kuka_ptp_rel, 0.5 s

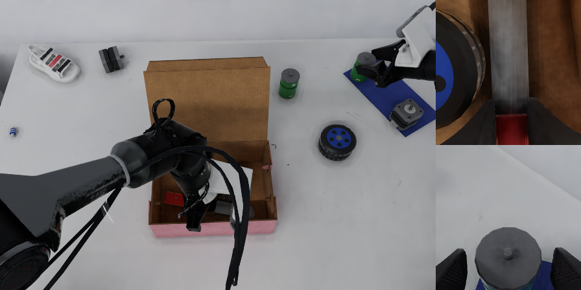R joints -17 140 -106 68 54 -103, 576 -309 56, 58 58 -57, 71 -71 0, 53. L joints -41 109 -69 -11 49 62, 266 36 32, 0 -15 -99, -99 13 -2, 20. Camera 5 1 706, 49 2 -87, 1 -100 -2

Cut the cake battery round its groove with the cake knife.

R: PTP_REL {A1 -0.85, A2 -1.88, A3 0.66, A4 -1.02, A5 1.18, A6 1.06}
R: GRIP(53.0)
L: PTP_REL {A1 0.02, A2 0.03, A3 -0.04, A4 -0.08, A5 0.08, A6 0.23}
L: GRIP(14.6)
